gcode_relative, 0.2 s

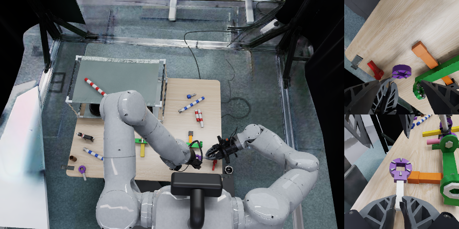R 277 -111 53, -33 82 -47, 94 24 -25, 10. L 256 -37 114, 17 -36 -92, 71 69 -14, 54. Camera -23 53 1304, 38 2 -92, 5 -100 0

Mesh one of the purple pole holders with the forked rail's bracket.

T1 G91 G1 X0.0 Y0.0 Z0.0 A0.0 B0.0 C0.0 S0.0
T2 G91 G1 X0.3 Y0.5 Z-0.2 A0.0 B0.0 C0.0 S54.1
